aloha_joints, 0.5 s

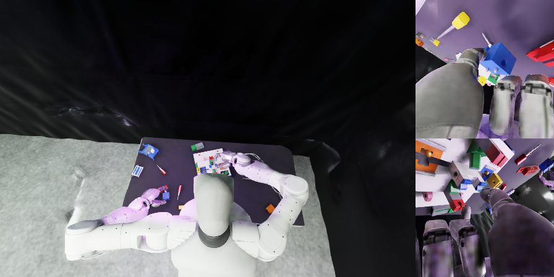R joints 90 -38 -19 89 -73 -2 -8, 476 -12 133, -13 53 -84, -98 -18 4, 29, tips -40 -76 199, -36 -111 197, -18 -75 99, 1 -78 91, 19 -87 80. L joints 63 -105 -24 123 -95 -28 -2, 240 301 77, 14 -50 -86, 96 28 -1, 38, tips -45 73 198, -45 122 199, -17 75 101, 3 76 93, 21 82 84. Camera -86 36 1324, 53 2 -85, 8 -100 2
[1.107, -1.834, -0.415, 2.154, -1.655, -0.493, -0.039, 0.40, -0.045, 0.073, 0.198, -0.045, 0.122, 0.199, -0.017, 0.075, 0.101, 0.003, 0.076, 0.093, 0.021, 0.082, 0.084, 1.578, -0.664, -0.327, 1.560, -1.281, -0.040, -0.144, 0.31, -0.040, -0.076, 0.199, -0.036, -0.111, 0.197, -0.018, -0.075, 0.099, 0.001, -0.078, 0.091, 0.019, -0.087, 0.080]

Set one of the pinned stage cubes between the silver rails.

[1.149, -1.807, -0.361, 2.160, -1.589, -0.421, -0.085, 0.35, -0.045, 0.073, 0.198, -0.045, 0.122, 0.199, -0.017, 0.075, 0.101, 0.003, 0.076, 0.093, 0.021, 0.082, 0.084, 1.577, -0.671, -0.299, 1.602, -1.206, -0.038, -0.230, 0.34, -0.040, -0.076, 0.199, -0.036, -0.110, 0.197, -0.018, -0.075, 0.099, 0.001, -0.078, 0.091, 0.019, -0.087, 0.080]
